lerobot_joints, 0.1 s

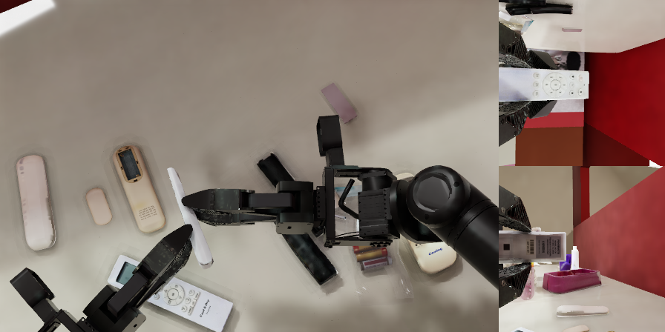R joints -5 -25 23 -78 -93 47 30, 387 7 191, 39 92 0, -1 0 -100, 40. L joints 3 33 -24 -88 98 40 -30, 352 17 191, 43 -90 0, 0 0 100, 40. Camera 154 16 1181, 25 -10 -96, -38 -92 0
{"right_j1.pos": -5.3, "right_j2.pos": -24.6, "right_j3.pos": 23.4, "right_j4.pos": -78.3, "right_j5.pos": -92.9, "right_j6.pos": 46.8, "right_j7.pos": 29.7, "right_grip.pos": 42, "left_j1.pos": 3.4, "left_j2.pos": 33.5, "left_j3.pos": -24.2, "left_j4.pos": -88.1, "left_j5.pos": 98.0, "left_j6.pos": 39.6, "left_j7.pos": -29.5, "left_grip.pos": 43}

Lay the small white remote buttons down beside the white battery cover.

{"right_j1.pos": -5.3, "right_j2.pos": -24.6, "right_j3.pos": 23.4, "right_j4.pos": -78.3, "right_j5.pos": -92.9, "right_j6.pos": 46.8, "right_j7.pos": 29.7, "right_grip.pos": 0, "left_j1.pos": 3.4, "left_j2.pos": 33.5, "left_j3.pos": -24.2, "left_j4.pos": -88.1, "left_j5.pos": 98.0, "left_j6.pos": 39.6, "left_j7.pos": -29.5, "left_grip.pos": 78}
